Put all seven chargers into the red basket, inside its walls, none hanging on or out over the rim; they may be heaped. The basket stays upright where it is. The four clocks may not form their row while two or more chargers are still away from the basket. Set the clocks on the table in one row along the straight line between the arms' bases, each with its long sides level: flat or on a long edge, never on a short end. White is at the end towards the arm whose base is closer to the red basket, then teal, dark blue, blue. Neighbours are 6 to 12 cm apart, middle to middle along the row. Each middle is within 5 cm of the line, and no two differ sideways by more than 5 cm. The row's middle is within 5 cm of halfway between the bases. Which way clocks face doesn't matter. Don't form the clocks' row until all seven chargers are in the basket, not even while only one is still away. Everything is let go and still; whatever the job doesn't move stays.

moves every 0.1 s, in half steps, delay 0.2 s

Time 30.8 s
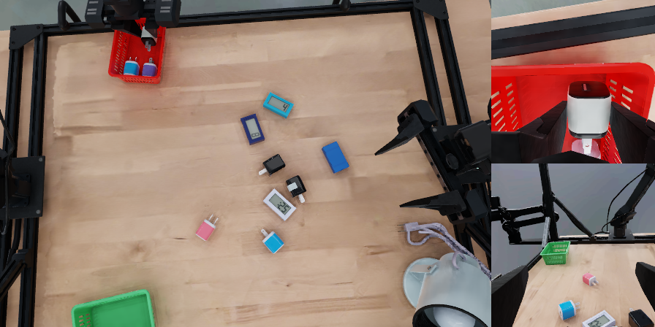C578 R554625272405498468468509594080 L449672361514599494599486491029

L500516500
L500510500500500500514
L500504498500500500505
hold
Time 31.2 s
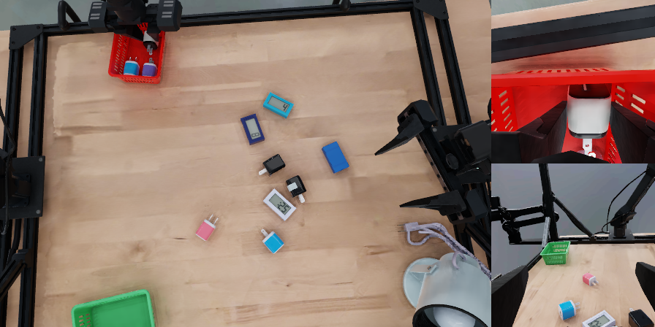C578 R554625272405498468468509594080 L449675361514599494599486491029

hold
hold
hold
hold
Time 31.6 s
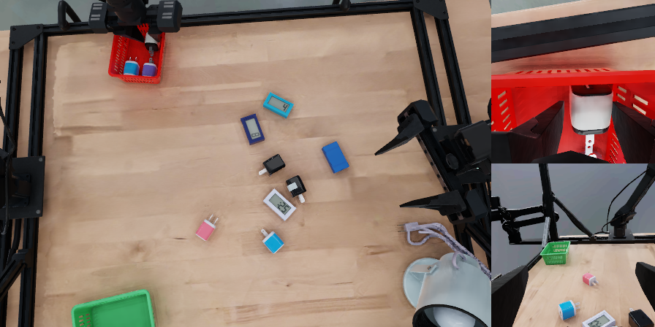C578 R554625272405498468468509594080 L449675361514599495599486491034

L500488502
L498478500
L500468502
L500468500
L502470500
L500470500
